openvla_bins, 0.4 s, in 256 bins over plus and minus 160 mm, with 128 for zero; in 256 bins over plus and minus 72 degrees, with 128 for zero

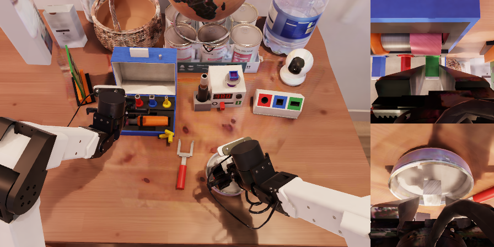R 109 109 790, -27 -10 96, -91 37 -22, 46. L -181 -71 872, 2 -50 87, -100 -3 0, 21. Camera 778, 1 -49 -87

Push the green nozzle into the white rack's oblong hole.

129 127 121 128 128 128 136 128 125 124 128 128 128 31
